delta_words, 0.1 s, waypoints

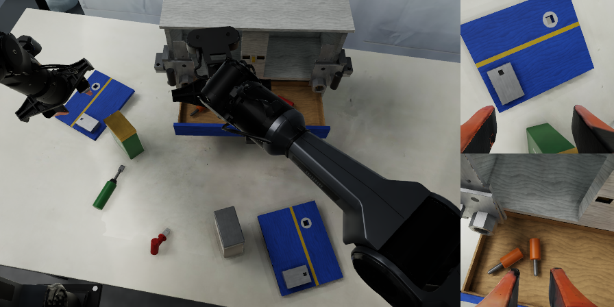R -17 506 407, -9 77 63, 99 0 14, 26. L -320 574 435, 7 91 40, 78 -30 55, 57. Camera 704, 1 88 47, 100 -1 0

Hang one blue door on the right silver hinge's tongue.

R right 0 tipaway 0 open 1 L left 13 down 21 away 5 tipnear 3 ccw 11 tipright 4 open 1
